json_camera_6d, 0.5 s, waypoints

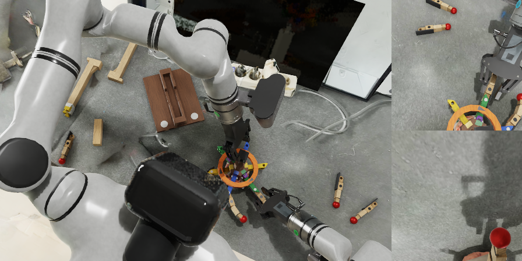R 171 170 943, -43 -25 87, -79 57 -22, 26. L 103 37 833, 25 52 82, -47 81 -36, 47. Camera 1013, 0 -38 -93
{"right": {"position": [0.171, 0.170, 0.943], "rotation": [0.439, 0.779, 0.448, -0.789, 0.572, -0.224], "gripper": 0.026}, "left": {"position": [0.103, 0.037, 0.833], "rotation": [0.846, 0.290, -0.447, -0.468, 0.806, -0.363], "gripper": 0.047}}

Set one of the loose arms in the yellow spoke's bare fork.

{"right": {"position": [0.170, 0.169, 0.943], "rotation": [0.438, 0.779, 0.449, -0.789, 0.572, -0.224], "gripper": 0.026}, "left": {"position": [0.105, 0.044, 0.845], "rotation": [0.892, 0.255, -0.373, -0.388, 0.855, -0.344], "gripper": 0.048}}
